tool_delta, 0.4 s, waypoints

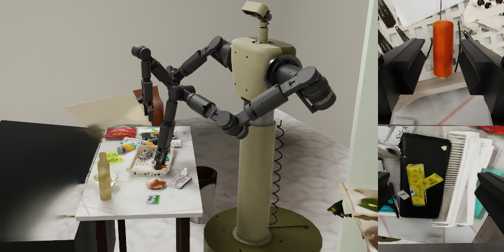R -207 752 2173, 2 100 2, -32 -1 95, 78. L -126 827 1771, -19 98 8, 32 -1 95, 34. Camera 853, 0 34 94, 100 0 0

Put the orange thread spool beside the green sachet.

L500500500500500500478
